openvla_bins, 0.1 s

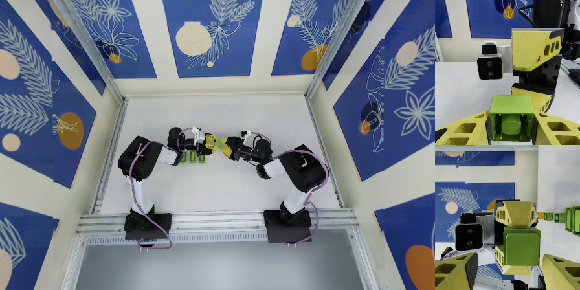R 20 -1 923, -94 -29 19, 1 52 85, 53. L -4 -5 937, 100 -2 1, 2 86 -51, 31. Camera 965, -1 -51 -86

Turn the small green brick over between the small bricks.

137 131 126 128 128 128 147 117 129 130 128 117 135 0
